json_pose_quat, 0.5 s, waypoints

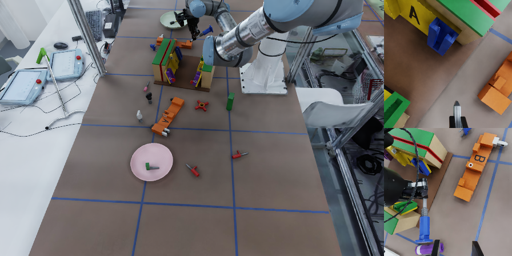R 378 -378 279, 5 32 -94, 22 -93 -30, 46. L 422 -222 133, -4 -7 -100, 47 -88 4, 11. Camera 377 1112 1026, 3 -58 -82, -100 -4 0
{"right": {"position": [0.378, -0.378, 0.279], "rotation": [0.160, -0.981, -0.102, -0.044], "gripper": 0.046}, "left": {"position": [0.422, -0.222, 0.133], "rotation": [0.028, 0.969, 0.242, -0.029], "gripper": 0.011}}

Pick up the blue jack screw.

{"right": {"position": [0.365, -0.349, 0.286], "rotation": [0.193, -0.960, -0.164, -0.118]}, "left": {"position": [0.428, -0.193, 0.160], "rotation": [0.037, 0.946, 0.305, -0.101], "gripper": 0.000}}
